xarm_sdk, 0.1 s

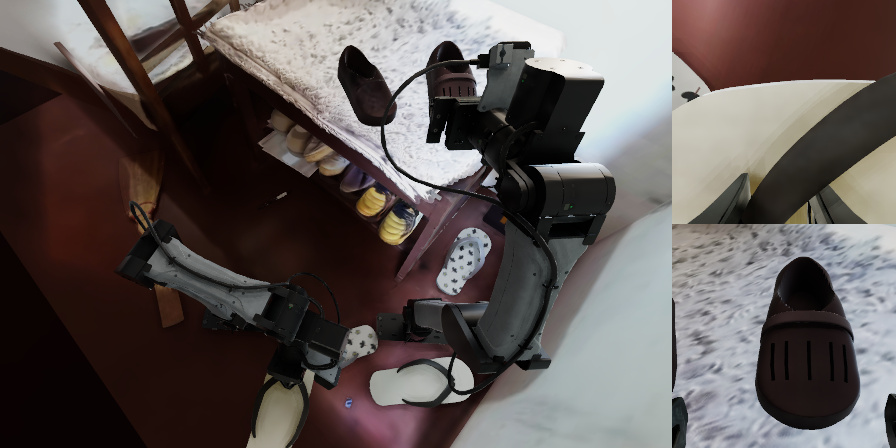R 253 -198 533, 92 12 -36, 13 -99 0, 97. L -137 67 142, -48 6 -87, -85 21 49, 30. Camera -154 -14 871, 47 1 -88, 6 -100 2
right.set_servo_cartesian([252.7, -198.0, 532.9, 179.3, -68.7, 8.0])
right.set_gripper_position(843)
left.set_servo_cartesian([-137.5, 66.9, 142.0, 150.8, -2.7, -102.2])
left.set_gripper_position(257)

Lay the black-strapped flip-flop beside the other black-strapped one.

right.set_servo_cartesian([239.6, -185.4, 541.8, 179.8, -72.6, 11.2])
right.set_gripper_position(847)
left.set_servo_cartesian([-157.6, 71.9, 157.7, 145.7, -4.8, -107.1])
left.set_gripper_position(0)
